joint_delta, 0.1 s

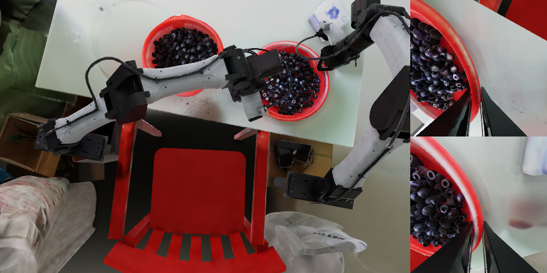R joints 4 125 95 -66 -10 -31, 386 -335 29, -11 15 -98, 56 -81 -19, 18. L joints -62 148 134 -57 5 87, 255 -124 34, 7 -33 -94, -49 81 -32, 17. Camera 1 -8 846, 11 0 -99, 19 -98 2

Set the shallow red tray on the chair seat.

R506442487475511507482 L486451467499489480483
